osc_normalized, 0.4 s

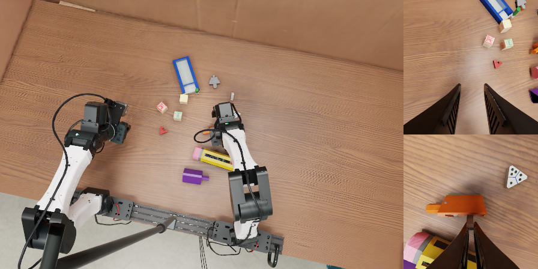R 338 -113 33, 17 9 -98, 38 -92 -2, 9. L 276 234 132, 45 -15 -88, -16 -98 8, 37. Camera 55 -100 1172, 23 5 -97, 21 -98 0

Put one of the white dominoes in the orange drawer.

[0.076, 0.035, -0.037, 0.000, 0.000, 0.000, 0.95, 0.000, 0.000, 0.000, 0.000, 0.000, 0.000, 0.23]
